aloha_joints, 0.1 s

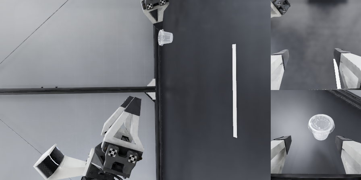R joints -44 11 68 -1 -57 0, 243 -194 57, 63 69 -36, 74 -67 0, 61. L joints 15 -2 49 29 -29 -20, 69 19 156, 1 -93 -36, -100 -1 0, 61. Camera -300 -8 209, 99 1 -16, -16 2 -99
[0.258, -0.028, 0.858, 0.506, -0.506, -0.354, 1.00, -0.761, 0.194, 1.183, -0.013, -1.002, 0.001, 1.00]

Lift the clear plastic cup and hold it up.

[0.263, -0.024, 0.829, 0.526, -0.497, -0.369, 1.00, -0.779, 0.216, 1.163, -0.024, -1.019, 0.002, 1.00]
